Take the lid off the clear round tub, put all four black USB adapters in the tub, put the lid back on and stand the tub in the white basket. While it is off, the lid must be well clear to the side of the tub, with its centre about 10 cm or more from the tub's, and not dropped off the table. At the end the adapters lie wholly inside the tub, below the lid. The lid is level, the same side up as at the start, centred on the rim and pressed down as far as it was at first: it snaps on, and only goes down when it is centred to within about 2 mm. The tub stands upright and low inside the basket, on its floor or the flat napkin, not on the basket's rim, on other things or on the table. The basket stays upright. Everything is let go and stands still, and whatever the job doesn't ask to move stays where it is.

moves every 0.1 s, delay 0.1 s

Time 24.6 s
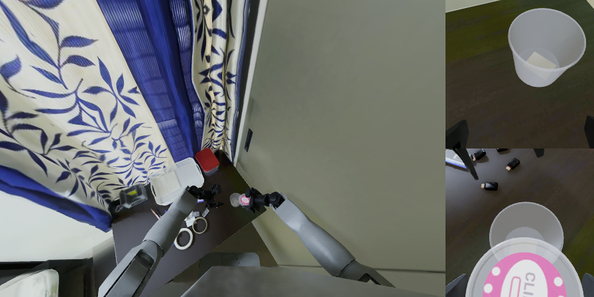C553 R533726321433570525535500594083e609646216 L494735329572568511521494402089e431648231 E500553

R517499492500513500500 L480499503496492516460
R516499491500512500500 L484501504496492516460
R516500490499512500500 L487505505496492516472
R516499491500512500500 L489508504496492516492
R514498493500511500500 L491508504496493515500
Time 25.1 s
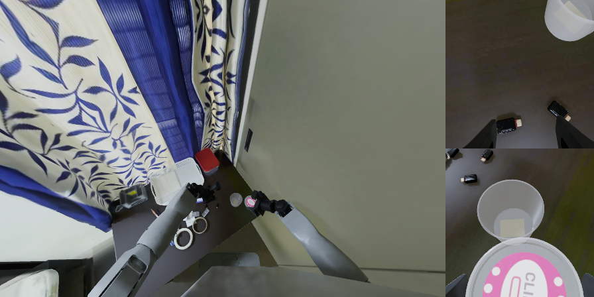C553 R543725319441570540555499583083e610645204 L485737330547587514538494408046e428648228 E500553

R511499492500509500500 L494506506497494512500
R507499494500508500500 L497503508498495509500
R503499497500505500500 L500501507500497505500
R503499498500504500500 L500502504500497504500
R504498500500505500500 L498504502499497506500
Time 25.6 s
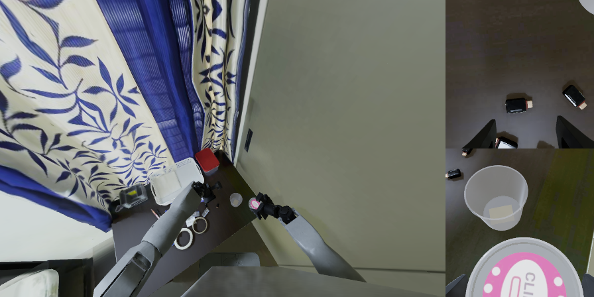C553 R547725317446570546565499576083e609644196 L482739332532594514546498411046e430648230 E500553

R507497499500506500500 L497505502498496507500
R505499497500505500500 L499504504498496507500
R504499496500505500500 L499503506499497506500
R502499498 L501501505500499503500
L502499503
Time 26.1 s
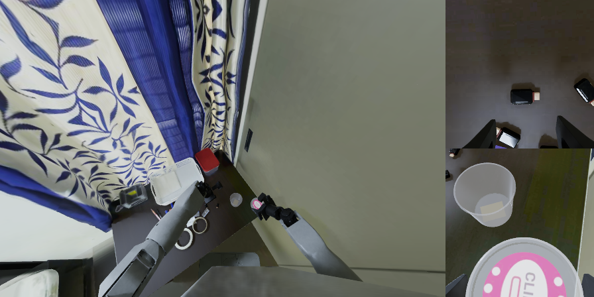C553 R550724316450570550571499571083e608644193 L480742333522597512550500414046e432648232 E500553

L501499502
R499499502
R500499502
hold
hold
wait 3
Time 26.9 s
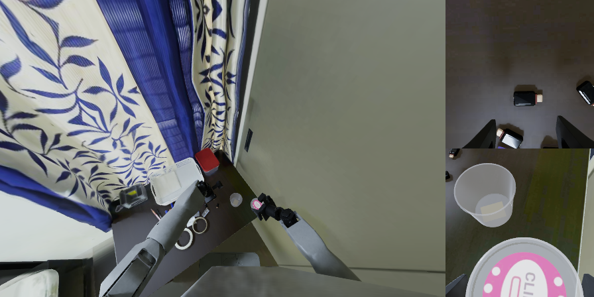C553 R549724316450570551571499571083e608644193 L481742333521597513551500414046e433649232 E500553

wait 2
L503508500500498500500
L506513501500496500500
L509512499499496499500
L509510499
L503509500
L499509501
